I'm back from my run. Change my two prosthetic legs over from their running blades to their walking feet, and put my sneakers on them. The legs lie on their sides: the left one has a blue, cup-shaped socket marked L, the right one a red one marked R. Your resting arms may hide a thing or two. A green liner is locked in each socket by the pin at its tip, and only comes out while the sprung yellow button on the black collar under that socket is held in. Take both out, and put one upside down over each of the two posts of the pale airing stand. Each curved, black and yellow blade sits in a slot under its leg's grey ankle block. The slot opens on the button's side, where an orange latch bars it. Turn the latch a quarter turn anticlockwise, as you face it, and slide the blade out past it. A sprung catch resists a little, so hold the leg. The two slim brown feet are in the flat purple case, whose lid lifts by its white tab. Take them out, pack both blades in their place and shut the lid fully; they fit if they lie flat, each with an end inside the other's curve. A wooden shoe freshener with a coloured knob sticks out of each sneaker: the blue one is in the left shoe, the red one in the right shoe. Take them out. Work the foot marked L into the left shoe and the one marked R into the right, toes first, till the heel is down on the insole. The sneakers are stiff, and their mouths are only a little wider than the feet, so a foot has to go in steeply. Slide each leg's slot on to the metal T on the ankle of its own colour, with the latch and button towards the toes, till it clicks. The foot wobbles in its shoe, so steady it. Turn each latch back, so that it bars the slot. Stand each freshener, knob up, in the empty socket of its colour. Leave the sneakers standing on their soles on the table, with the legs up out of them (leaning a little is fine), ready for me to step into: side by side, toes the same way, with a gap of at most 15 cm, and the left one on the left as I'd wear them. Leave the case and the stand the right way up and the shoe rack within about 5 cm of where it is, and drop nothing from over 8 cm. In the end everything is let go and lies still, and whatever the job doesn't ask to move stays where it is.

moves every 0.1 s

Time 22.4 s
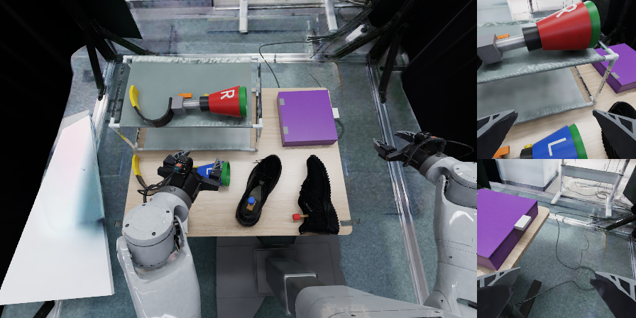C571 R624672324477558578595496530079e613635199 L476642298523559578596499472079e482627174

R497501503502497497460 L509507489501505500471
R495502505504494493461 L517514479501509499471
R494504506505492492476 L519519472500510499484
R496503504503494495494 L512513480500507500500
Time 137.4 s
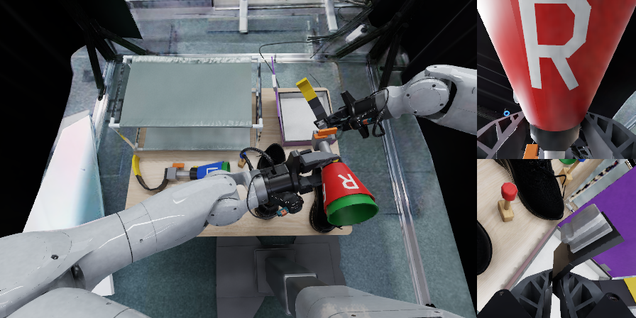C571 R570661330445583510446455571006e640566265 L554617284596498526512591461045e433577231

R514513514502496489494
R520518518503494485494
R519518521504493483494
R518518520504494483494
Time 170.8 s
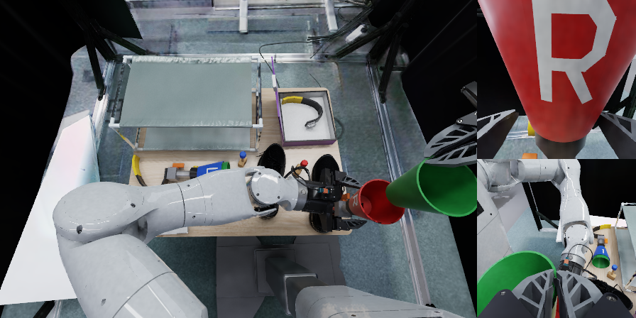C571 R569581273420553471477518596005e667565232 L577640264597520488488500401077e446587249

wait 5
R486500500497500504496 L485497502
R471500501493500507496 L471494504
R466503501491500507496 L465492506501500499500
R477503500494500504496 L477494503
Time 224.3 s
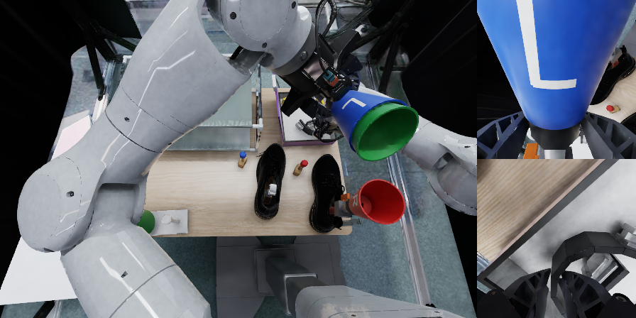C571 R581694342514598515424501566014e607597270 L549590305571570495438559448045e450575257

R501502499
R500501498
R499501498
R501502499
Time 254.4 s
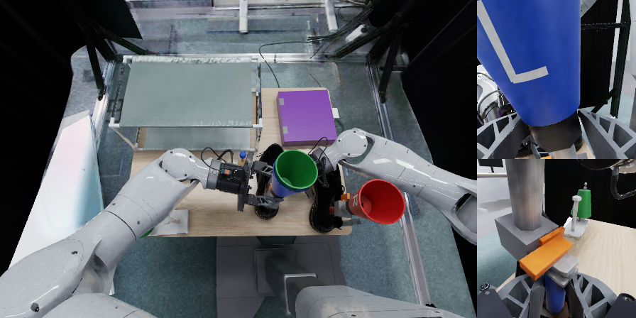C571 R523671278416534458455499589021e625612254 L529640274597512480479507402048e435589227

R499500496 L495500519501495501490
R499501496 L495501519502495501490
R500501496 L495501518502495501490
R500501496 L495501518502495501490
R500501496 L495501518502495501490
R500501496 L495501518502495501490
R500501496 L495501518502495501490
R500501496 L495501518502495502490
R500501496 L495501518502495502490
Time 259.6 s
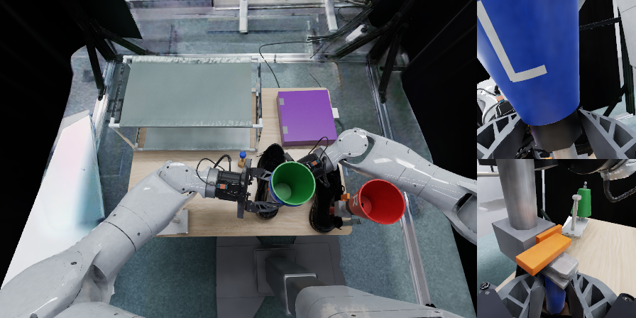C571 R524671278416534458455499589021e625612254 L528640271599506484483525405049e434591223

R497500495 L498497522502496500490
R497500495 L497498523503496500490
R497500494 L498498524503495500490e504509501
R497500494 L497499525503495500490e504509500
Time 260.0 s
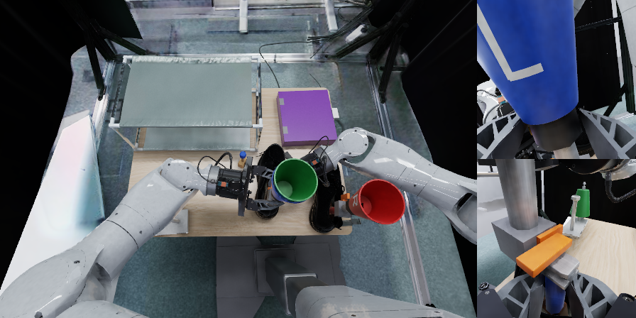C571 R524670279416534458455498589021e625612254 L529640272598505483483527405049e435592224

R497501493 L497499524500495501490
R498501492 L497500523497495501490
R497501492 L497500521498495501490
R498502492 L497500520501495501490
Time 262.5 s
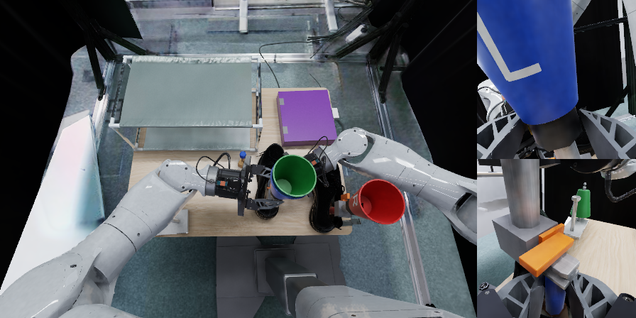C571 R523670278416534458455498589021e625612254 L528639273599506487486523404050e434592222

R499501494 L495500497
R500501495 L498499498
R500501496 L499499497
R500501497 L499499496
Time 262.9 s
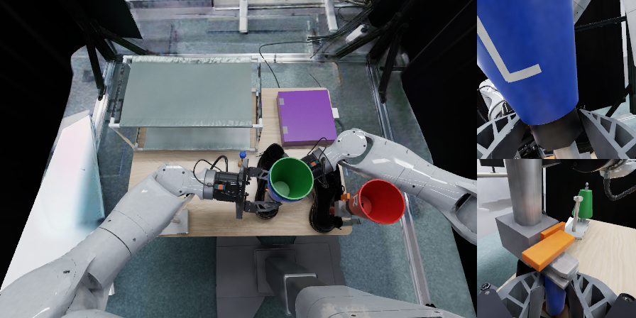C571 R523671277416534457454499589021e625612254 L527639271599507488487524404049e433590220

R500501498 L499499495e499502493
L499499495e500502493
L499499495
L499499495
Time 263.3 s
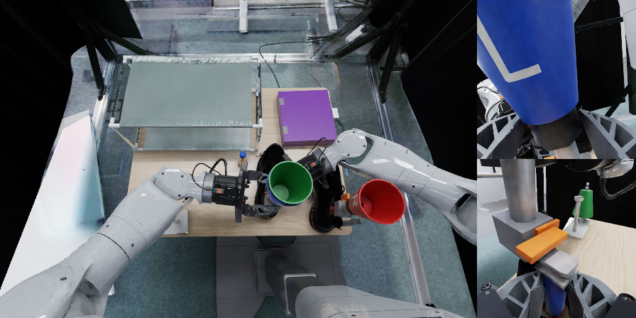C571 R523671277416534457454499589021e625612254 L526640269599507488487523404049e433590218

L500499498
hold
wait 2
L500499500502501499490
L501499499504501498490
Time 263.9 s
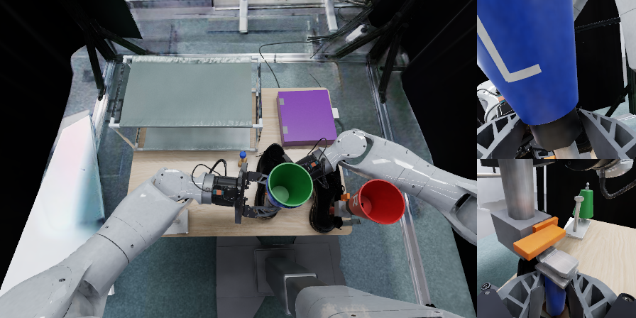C571 R523671277416534457454499589021e625612254 L526639269599506488487526404049e433590218

L501500499504501498490
L500500500503501498490
L500500500503501498490
L500501500503501498490
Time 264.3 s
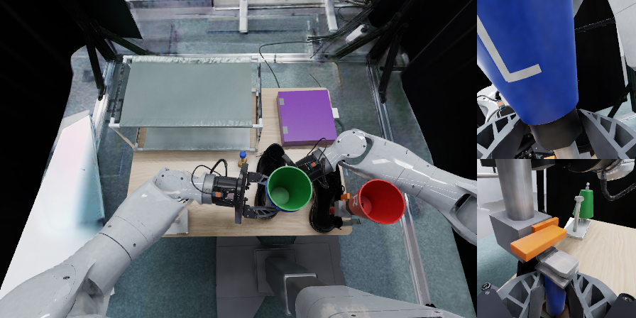C571 R523671277416534457454499589021e625612254 L527639268599503486486531406049e433591218

Le503508498
Le502506497
hold
hold
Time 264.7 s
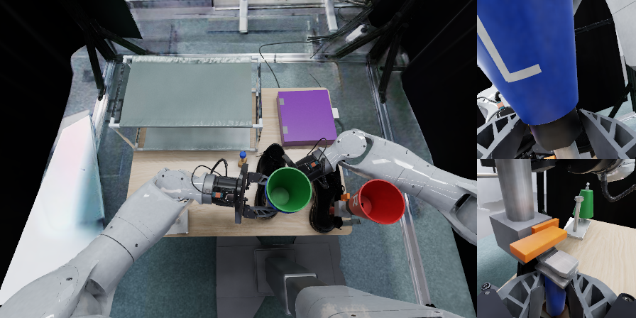C571 R523671277416534457454499589021e625612254 L527639268599503486486532406049e434593218

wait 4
L500501501
L500501503
L501500504
L501499505
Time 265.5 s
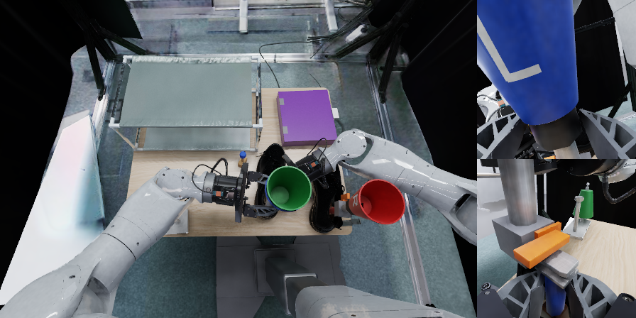C571 R523671277416534457454499589021e625612254 L527640269599503486486531406049e435594218

L501499504e504508498
L500499505e504509497
L500499505
L500499503
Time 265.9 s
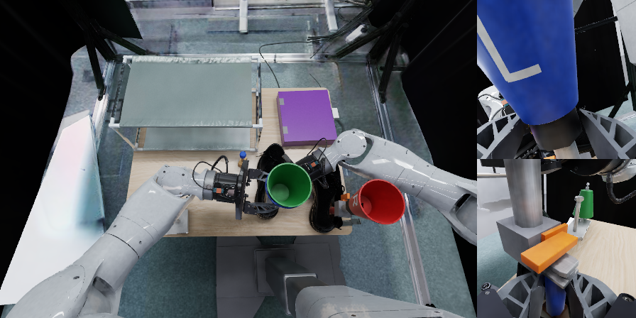C571 R523671277416534457454499589021e625612254 L527640270599503486486532406049e436596218

hold
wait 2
L501499504501500499490
L501499508
L501500511
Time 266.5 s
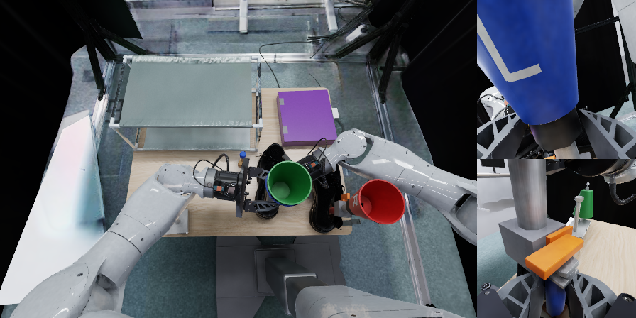C571 R523671277416534457454499589021e625612254 L527640272599502486486532406049e436598219

L501500512
L502500511501499499490
L501499510e506510501
L501500507e505509500
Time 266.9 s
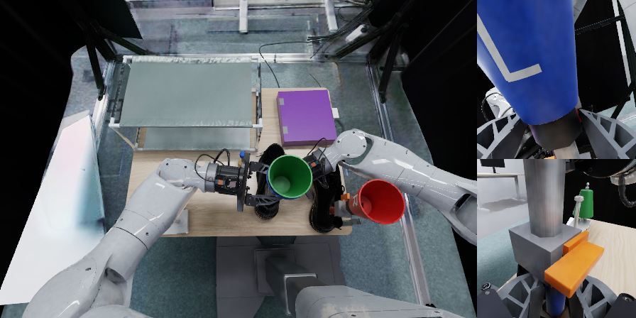C571 R523671277416534457454499589021e625612254 L528640276599502486486533407049e438601220

L500499508
L500500506
L500500507
L501500506
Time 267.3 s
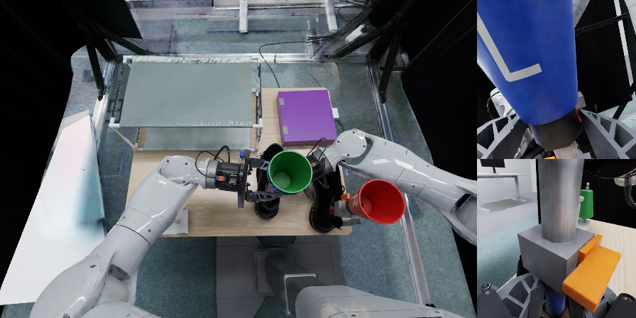C571 R523671277416534457454499589021e625612254 L528640278599502486486533407049e439602221

L500500503
L500500502499499500490
L500500502
L499500502
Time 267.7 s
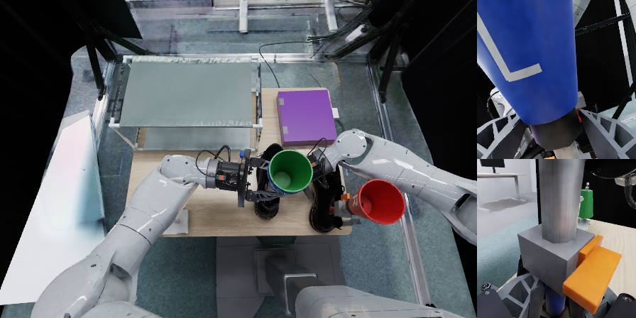C571 R523671277416534457454499589021e625612254 L528640278599502486486532406049e439602221

hold
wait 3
R500500500500500500515
R500500500500500500515
R500499501500501500509
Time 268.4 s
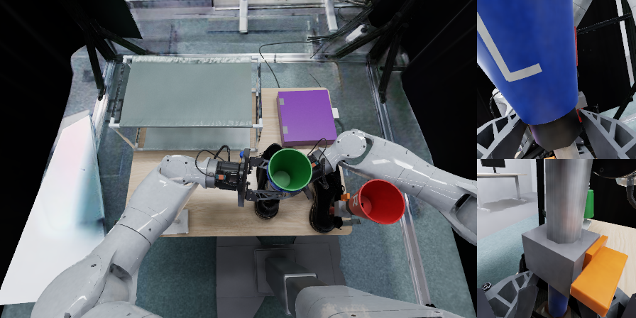C571 R523671276416534457454499589034e625612254 L528640279599501487487532406049e439602221

hold
hold
R501501502
R513495508
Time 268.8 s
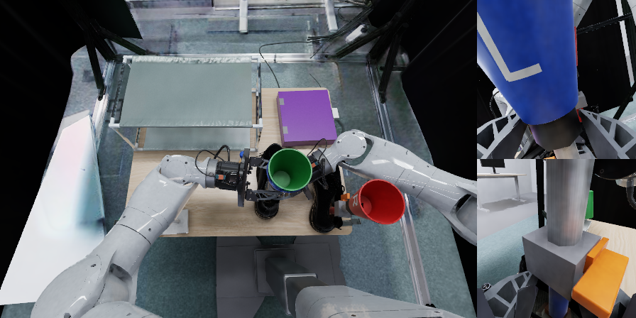C571 R523670276416534457454499589035e626612253 L528640279599501487487532406049e439602221

R525490514
R528485521
R525484522
R521482523501499501500
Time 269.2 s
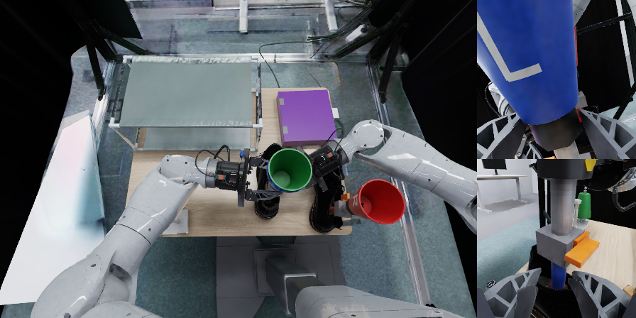C571 R534665282417533456453500588035e630609254 L528640279599502487487532406049e439602221

R518482523
R504489514501500501464
R492498503501501501464
R488499497501500500480
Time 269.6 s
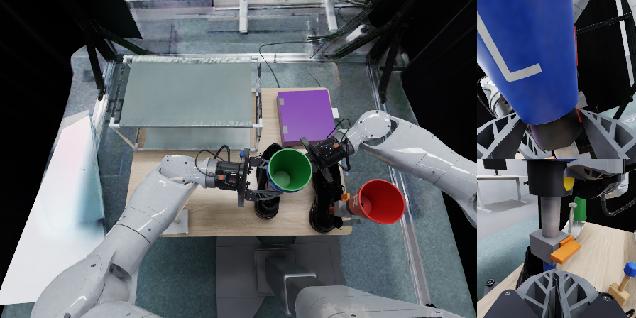C571 R535662286416533456453498588000e630607256 L528640279599502487487532406049e439602221

R489498494
R493492497
R497487500
R499486503
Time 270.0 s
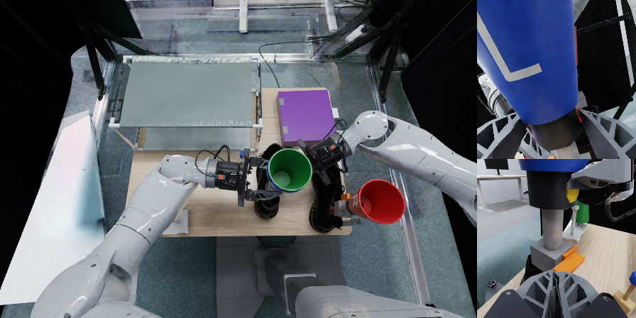C571 R532660284417534455452499588000e630607256 L528640279599502487487532406049e439602221

R498485504
R494485504
R492487504
R492490504
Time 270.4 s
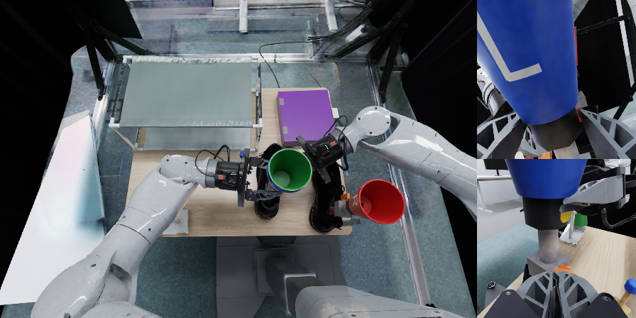C571 R531655285417534455452499588000e631605256 L528640279599502487487532406049e439602221

R492493503
R491494503
R491494503
R494495503e498495505
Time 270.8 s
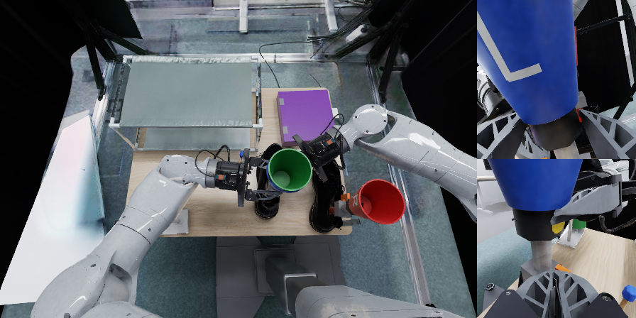C571 R528654285417534455452499588000e630605257 L528640279599502487487532406049e439602221

R497497503e500495504
R506496506
R512493509
R514493511
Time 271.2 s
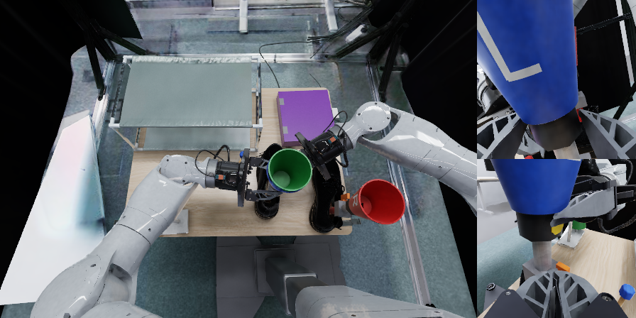C571 R530653287417534455452499588000e631604258 L528640279599502487487532406049e439602221

R508495508
R506496506
R507496506
R507496507
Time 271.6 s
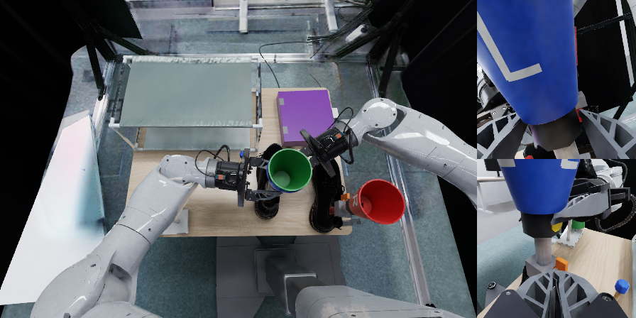C571 R533651288417534455452499588000e632603258 L528640279599502487487532406049e439602221

R506496507
R506496506
R507496506
R506496506e504492504
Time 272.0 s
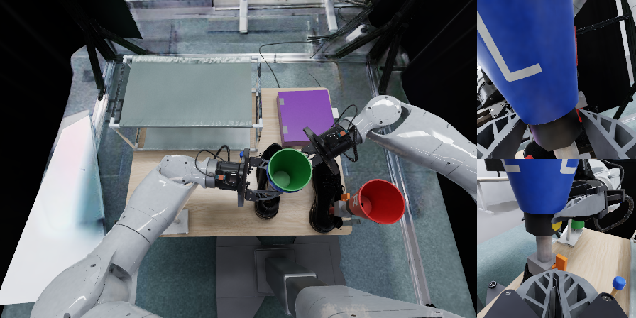C571 R535650289417533455452499588000e632602258 L528640279599502487487532406049e439602221

R504497505e503492504
R502499503
R501499502
R501499502
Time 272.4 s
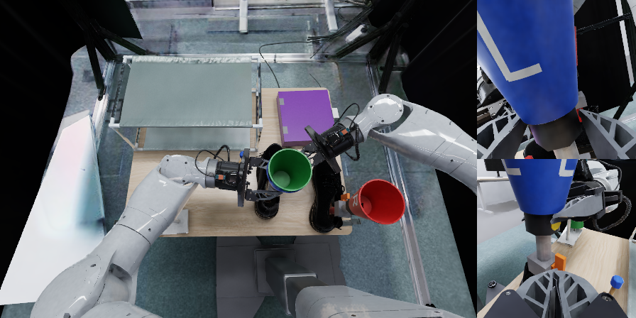C571 R536650290417534456452499588000e633600259 L528640279599502487487532406049e439602221

R500499502
R500499502
R500499502
R500499502
R500499502
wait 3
R505486506503501499526 L501500500500500500514
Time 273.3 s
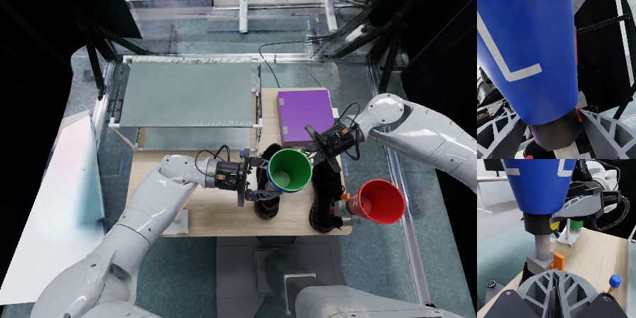C571 R536649291417534456453498588004e634599259 L528640279599502487487532406050e439602221

R511474511506502497526 L501500500500500500511
R515469515508502495517 L500500500500500500508
R515468512508502496500 L500500500496500503500
R514466509508502497500 L500501500492500506500
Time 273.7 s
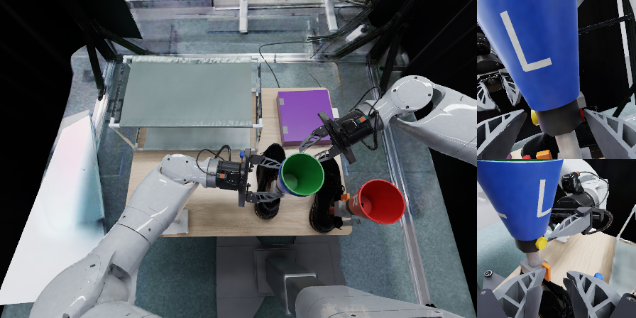C571 R542638295418543462455492589025e641592258 L529640279599504487486528405059e439602221

R515467507508502497500 L499501500492501508500
R514466500507502499500 L499501500492501508500
R513466494506502500500 L499500500492500507500
R513467491505502501500 L499501499492500507500
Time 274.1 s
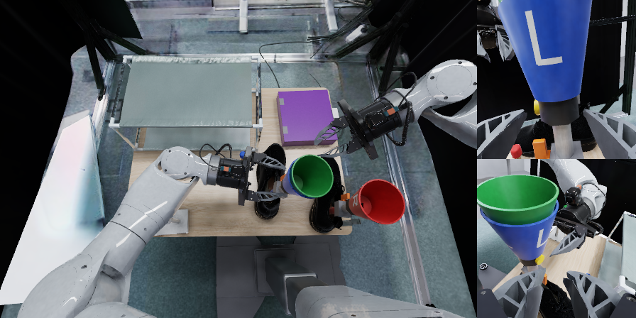C571 R547624294418547468457485589025e649585254 L529640279598512485483514402059e438599222

R509468487504501501500 L499501499491500508500
R506469483503501501500 L499501499491500508500
R504470481504501502500 L499500500492501507500
R499474479503501501500 L499500500496501504460
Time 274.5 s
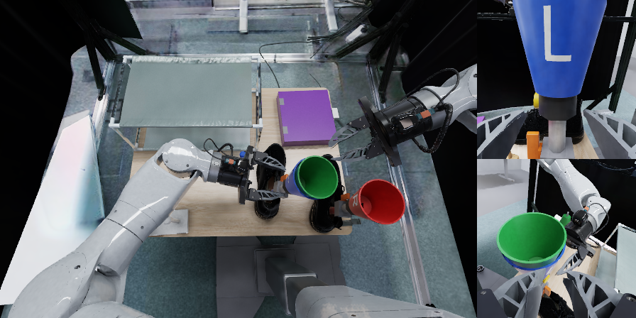C571 R549612287416547472459480589025e656581248 L529640279596520482482501402052e437597222

R493477475502500500500 L500500500500500501460
R490478474 L500502499500500501460
R483485476501498499500e499503501 L499502499499500501474
R476491479501497498500e491507510 L498501500499500500488
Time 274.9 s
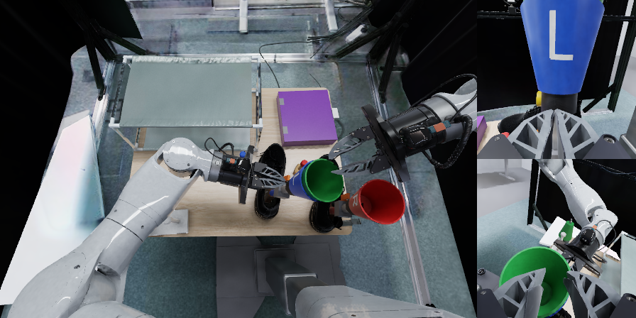C571 R543605278417548472458479588025e657579246 L529640278596521482482500402000e437596223

R473494479501496498500
R483497487 L499501501
R486498491500498499500 L499501500
R486501492500499498500
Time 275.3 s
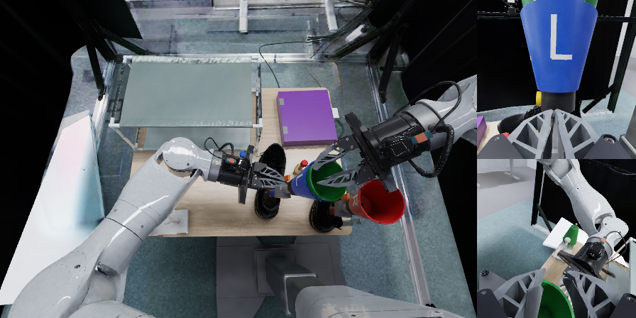C571 R535604273419550469455480587025e653581251 L529640278596520482481500402000e437596223

R485500491500498498500
R488500493
R491500495500499498500
R493501495
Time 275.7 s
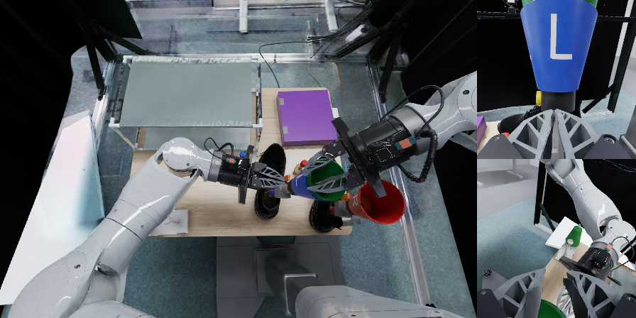C571 R531604270421552468453482586025e650581254 L529640278596520482481500402000e437596223

R494500496 Le498495502
R495500497 Le498494502
R495500497501499499500
R495500497
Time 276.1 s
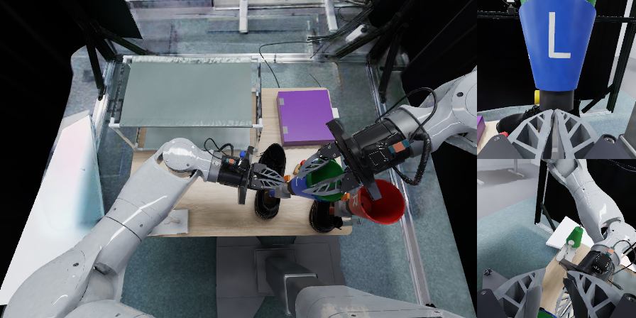C571 R528604269421552467452481586025e649581256 L529640278596520481481500402000e436595223

R495500497
R497501498
hold
hold
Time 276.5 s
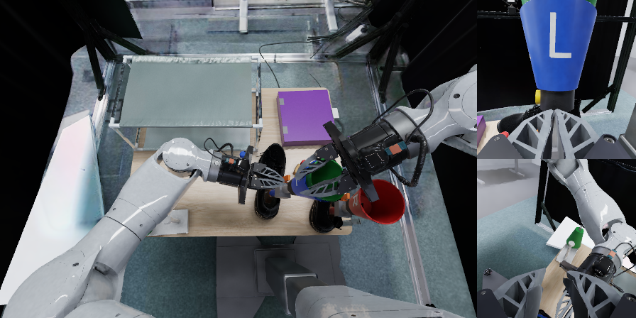C571 R527604268422553467452481585025e648582256 L529640278596521482481500402000e436595223

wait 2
L503497500502500507540
L506495500503500514540
L508490498504501515540
L508489498504502515535
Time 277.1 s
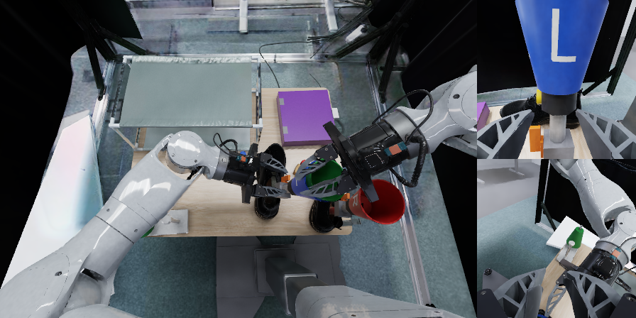C571 R527604268422553467452481585025e648582256 L530639278590540483482499402050e434590223

L506491499503502509521
L504494500502501502508
L508503499
L514506497
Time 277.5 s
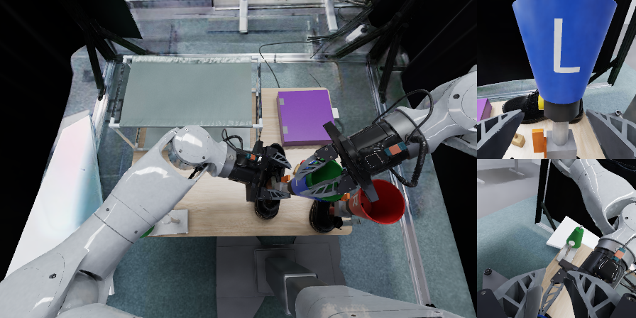C571 R527604268422553467452481585025e648582256 L533639279588545484482501402065e434589224

L516506494
L512504495
L510504496
L509503496
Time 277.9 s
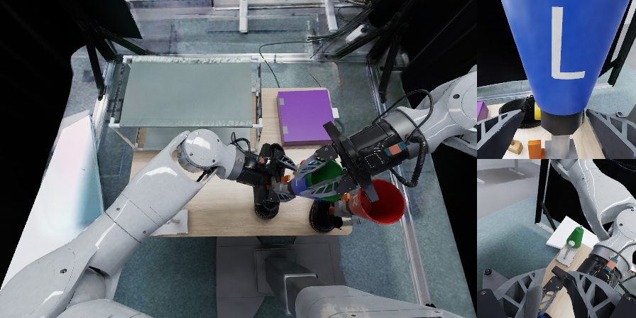C571 R527604268422553467452481585025e648582256 L537641278588545484482501402065e435592225

L508503496
L508502497
L507502497
L507502497
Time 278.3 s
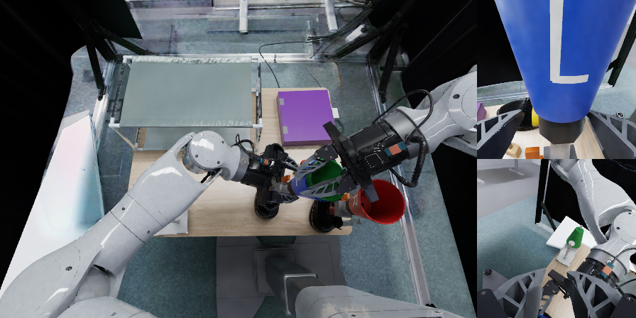C571 R527604268422553467452481585025e648582256 L539641277588545484482501402065e436593226

L507503497
L506502497
L504501497500501499460
L503500498500501499460
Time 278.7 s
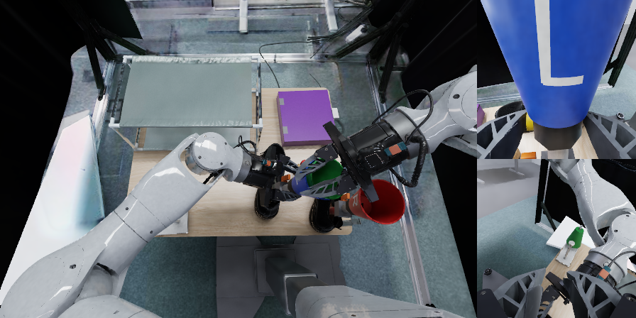C571 R527604268422553467452481585025e648582256 L540642277588544483481501402049e436594226

L502500498500500500460
L501499499500500500460
L501499499500500500460
L501500499500500500460
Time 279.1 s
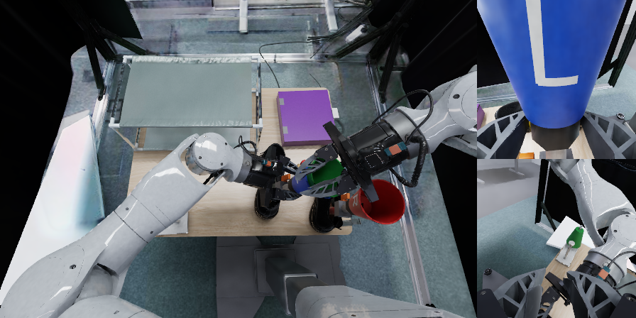C571 R527604268422553467452481585025e648582256 L540642277588544484481501402046e436594226

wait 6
L495497500499501496490
L489494501499501493490
L485495504499500492490
L485495505499500491490
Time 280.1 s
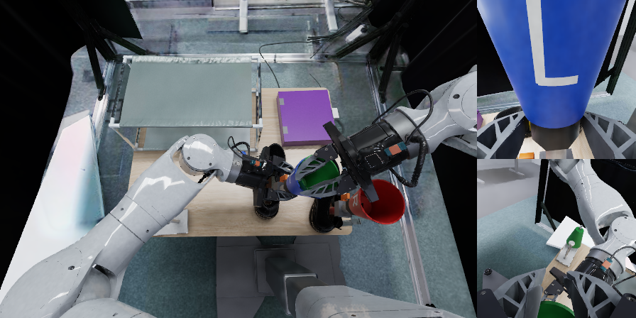C571 R527604268422553467452481585025e648582256 L536641276592535481480501402046e436594225

L485496505499500491490
L485497505499500492490
L491498504500500495490
L494498504500500496490
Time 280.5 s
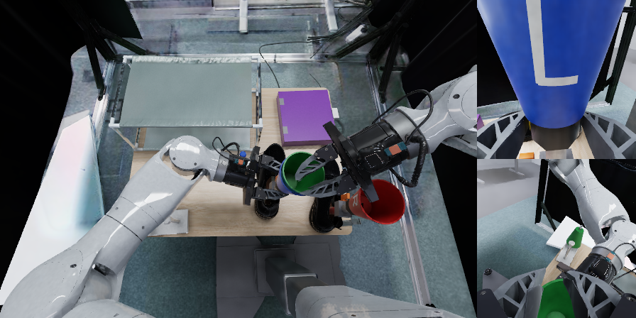C571 R527604268422553467452481585025e648582256 L531640277594526480479501402046e436594224

L493498503500500495490
L493498503500500495490
L494499503500500496490
L496498503500500497490
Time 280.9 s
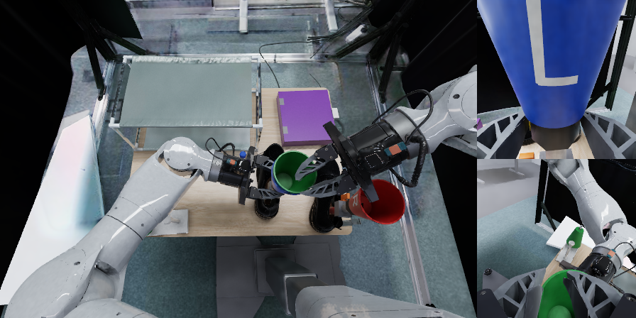C571 R527604268422553467452481585025e648582256 L529640277596521479479501402046e437596224

L496499503500500497490
L496500503500500497490
L496501503500500497490
L498501503
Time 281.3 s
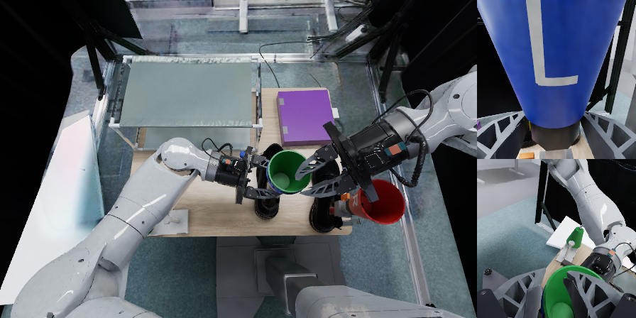C571 R527604268422553467452481585025e648582257 L528640277596517478478502403046e437597224

L499501503
L499500502
L499500502
L499501502
L499501502
L499500503
L499500503
L499501502
L499501502
L499501503
L499501503
L499501502
R499506499499500499500 L499501502
R498512498 L499500503
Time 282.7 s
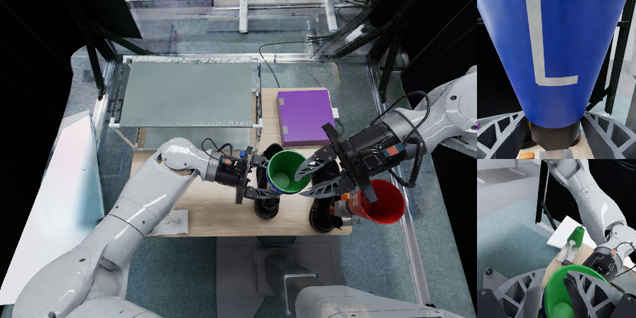C571 R527605268422553467451482586025e648582257 L528640277596516478478502403046e437597224

R499510499 L499500503
R500508499 L499501502
R500508500499501500500 L499501502
R500508500 L499500503
